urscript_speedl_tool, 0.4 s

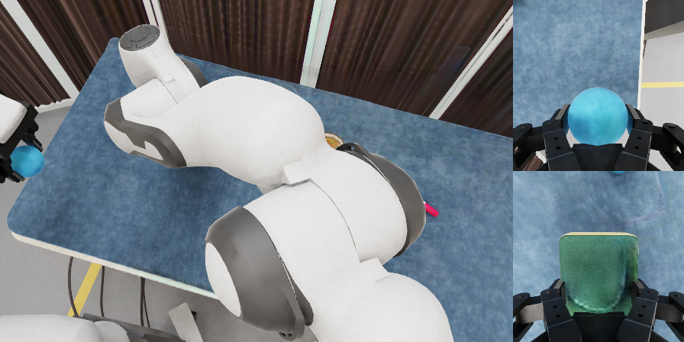R -179 788 460, 4 100 -1, 83 -3 -56, 60. L -440 641 329, 0 100 0, -29 0 -96, 57. Camera 860, 0 90 43, 100 0 0

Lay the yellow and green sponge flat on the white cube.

speedl(in_tool([0.013, 0.120, -0.019, -0.01, 0.00, 0.00]), a=5) # right
rq_move(196) # right
speedl(in_tool([0.000, 0.000, 0.000, 0.00, 0.00, 0.00]), a=5) # left
rq_move(204) # left
